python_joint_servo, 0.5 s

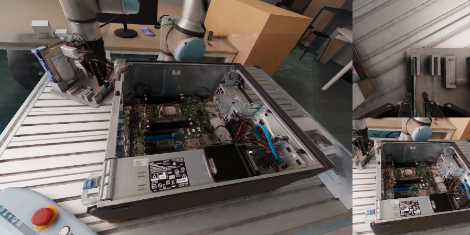R joints 10 -95 141 -136 -88 -231, 192 -303 52, 2 1 -100, -47 -88 -1, 18. Camera 693 -158 410, -63 23 -75, 20 97 13
arm.servo_j([0.178, -1.664, 2.457, -2.369, -1.544, -4.034])
arm.gripper.move(0.018)

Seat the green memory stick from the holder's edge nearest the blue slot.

arm.servo_j([0.179, -1.639, 2.468, -2.403, -1.544, -4.033])
